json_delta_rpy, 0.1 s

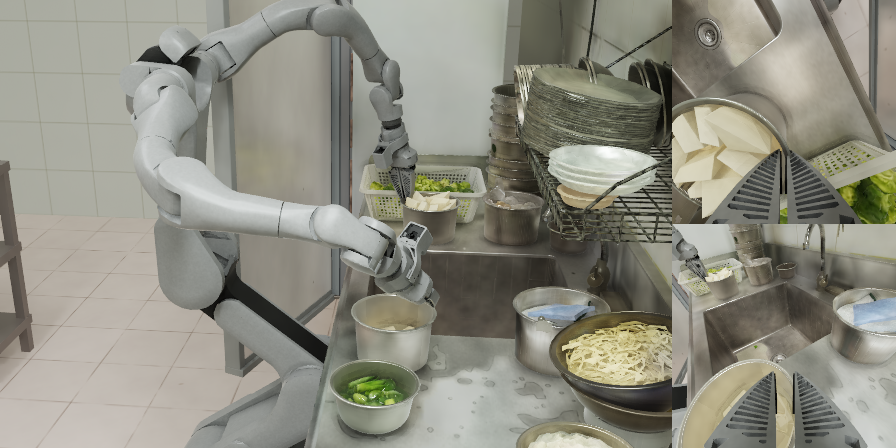R 564 -289 154, 32 72 -62, 86 -50 -14, 22. L 510 503 104, 20 16 -97, -84 53 -8, 5. Camera 528 -1768 851, -9 93 -34, 99 10 0

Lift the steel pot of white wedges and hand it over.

{"right": {"position": {"x": 5.3, "y": 13.1, "z": 8.2}, "rotation": {"roll": -0.6, "pitch": -0.1, "yaw": 0.6}, "grip": 0.20}, "left": {"position": {"x": 0.6, "y": -0.5, "z": 0.2}, "rotation": {"roll": 0.0, "pitch": -0.2, "yaw": 0.3}, "grip": 0.00}}
